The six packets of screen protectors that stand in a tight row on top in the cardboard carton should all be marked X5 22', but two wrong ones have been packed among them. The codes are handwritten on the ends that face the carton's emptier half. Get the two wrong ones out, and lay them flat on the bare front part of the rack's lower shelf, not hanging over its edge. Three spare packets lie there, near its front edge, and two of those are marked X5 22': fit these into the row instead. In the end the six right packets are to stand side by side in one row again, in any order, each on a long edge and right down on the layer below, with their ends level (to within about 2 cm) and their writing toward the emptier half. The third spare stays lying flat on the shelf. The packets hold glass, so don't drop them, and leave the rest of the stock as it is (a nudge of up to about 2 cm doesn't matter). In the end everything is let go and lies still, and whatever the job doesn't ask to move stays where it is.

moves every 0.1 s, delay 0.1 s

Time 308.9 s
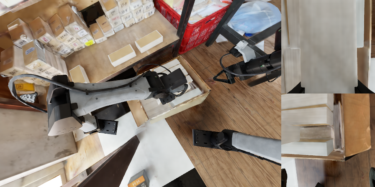C570 R578607304465591522589524540097 L517630289530594513539500408040

L502543502503500495490
L503543502503500493490
L505540503503500493490
L508534504504500492490
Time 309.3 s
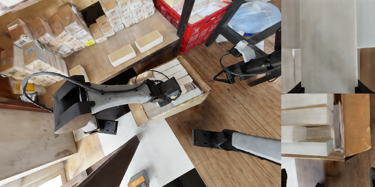C570 R578607304465591522589524540097 L516644288532594514539500408040

L509528505504500492490
L508522505503500493490
L507519504503500494490
L504514503502500496490
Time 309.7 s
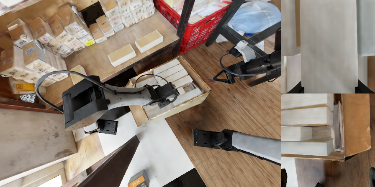C570 R578607304465591522589524540097 L517652289536592516539500408041

L502510502502500497490
L499508501
L497507500
L497507500500500500534
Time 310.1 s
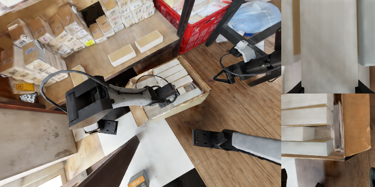C570 R578607304465591522589524540097 L519652289539591517539500408041

L497506500500500500534
L496507499500500501524
L488511496499500504500
L486513495498500506500
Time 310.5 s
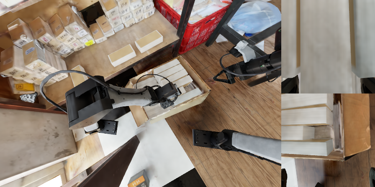C570 R578607304465591522589524540097 L522651291544588519539500408073

L486512495498500506500
L484509493498500505500
L479508491498500505500
L468504486498500505500
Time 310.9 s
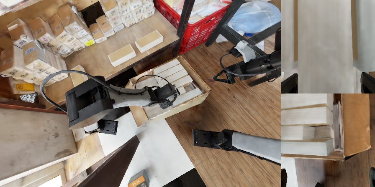C570 R578607304465591522589524540097 L518654289540590517539500408073

L464494484
L475485488
L479479490501499497500
L479481489501499496500
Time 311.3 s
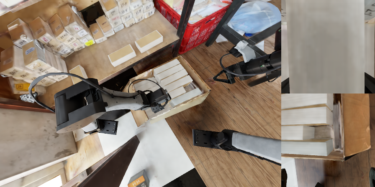C570 R578607304465591522589524540097 L506655284535592515539500408073

L480485490
L486488492
L494488496
L497490497
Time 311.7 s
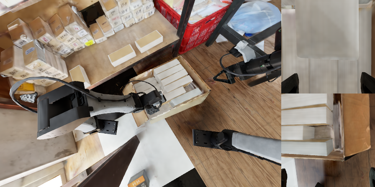C570 R578607304465591522589524540097 L498654281535592515539500408073

L500490498
L504490500501499498460
L504490500501499498460
L504490501501499498465
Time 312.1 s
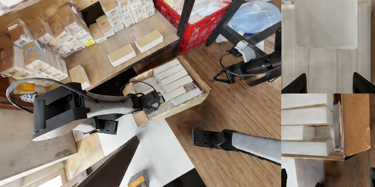C570 R578607304465591522589524540097 L497654280535592515539500408034

L503490502501499498486
L502492502501500498493
L501495501
hold
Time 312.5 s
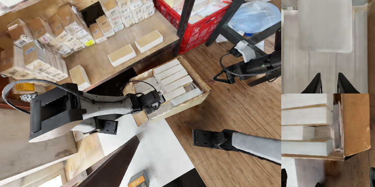C570 R578607304465591522589524540097 L499651281538591516540500408020

hold
L502500502
L506500504
L516500508
L526499513
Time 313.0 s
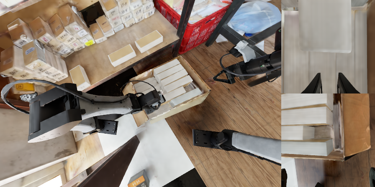C570 R578607304465591522589524540097 L500650281538591516540500408020

L532503516
L529509515499500503500
L530508516
L530505517
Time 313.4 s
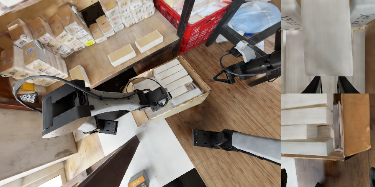C570 R578607304465591522589524540097 L509650285536592515540500408020

L528503515
L524504513
L521505511
L519505511
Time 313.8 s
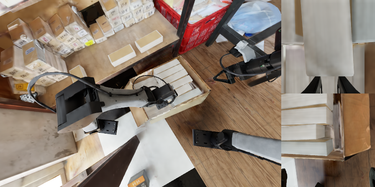C570 R578607304465591522589524540097 L515649287536592515540500408020

L518505511
L517505511
L516505510
L516505510
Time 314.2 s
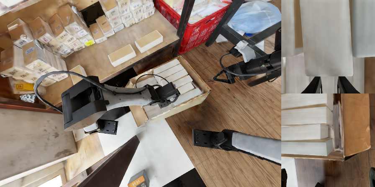C570 R578607304465591522589524540097 L518649288535592515540500408020

L517505510
L515505509
L513505508
L511506507
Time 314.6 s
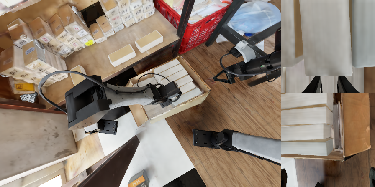C570 R578607304465591522589524540097 L520649289535592515540500408020

L511506506
L510506506
L509505506
L507502505502500497500
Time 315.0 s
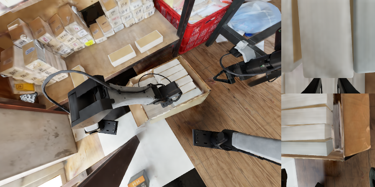C570 R578607304465591522589524540097 L521651289535593515540500408020

L507499504502500497500
L505498504
L504498503
L502498502
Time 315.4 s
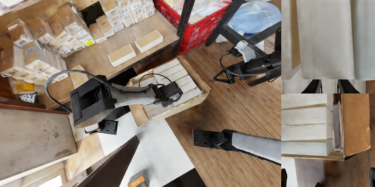C570 R578607304465591522589524540097 L522651290537592516540500408020

L501499502
hold
hold
hold
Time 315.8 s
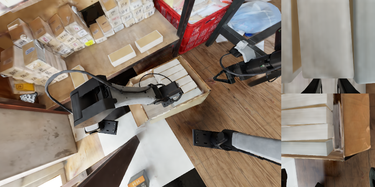C570 R578607304465591522589524540097 L523651290538591516539500408020

L496495499
L493491498
L485478494
L477464491
L465449491501500499540
L453443491501500499540
L441446493500500500540
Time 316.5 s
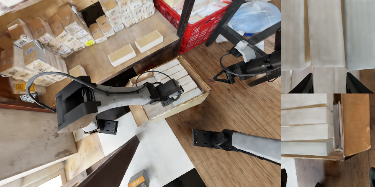C570 R578607304465591522589524540097 L520635290546587520540500408060

L435451495500500500539
L433453494499501500529
L435454491499502500510
L442461487498504500500
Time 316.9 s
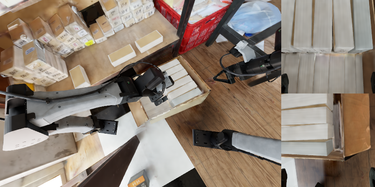C570 R578607304465591522589524540097 L505614296553580528543503410097

L446470484496504501500
L458490481494505504500
L468504480492505506500
L478515478491505507500
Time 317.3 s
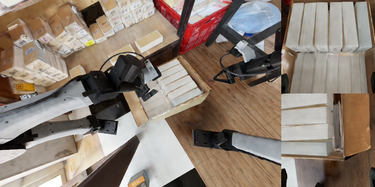C570 R578607304465591522589524540097 L496601297557576531543505410097

L482517479492504507500
L484515481493503506500
L485514482493503505500
L485513482493503505500
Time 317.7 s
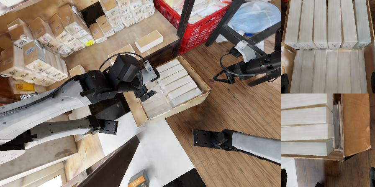C570 R578607304465591522589524540097 L495602297556577530542504409097

L485513482493503505500
L487511485494502504500
L491507489496501503500
L495504494497501502500
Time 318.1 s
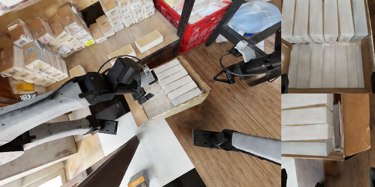C570 R578607304465591522589524540097 L492605293554581525540502408097

L498502497
hold
hold
L501499502
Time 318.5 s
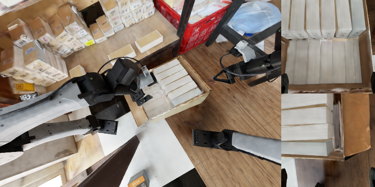C570 R578607304465591522589524540097 L491605292553582523539500408097

L501499502
L501499502
L501499502
L501499502
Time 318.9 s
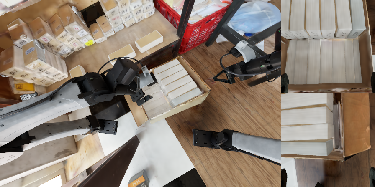C570 R578607304465591522589524540097 L491605292553582523539500408097

L501499502
L501499501
L501499501
L502499501
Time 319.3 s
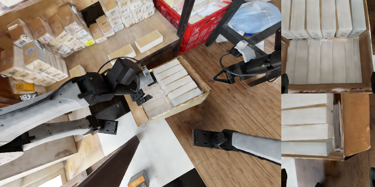C570 R578607304465591522589524540097 L491605292553582523540500408097

L502499501
L501499501
L501499501
L502499501
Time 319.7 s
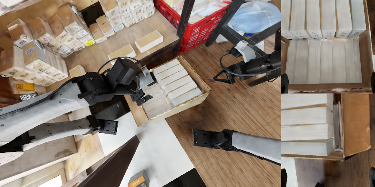C570 R578607304465591522589524540097 L491605292553582523540500408097

L501499501
hold
L501499501
hold
L501499501
done
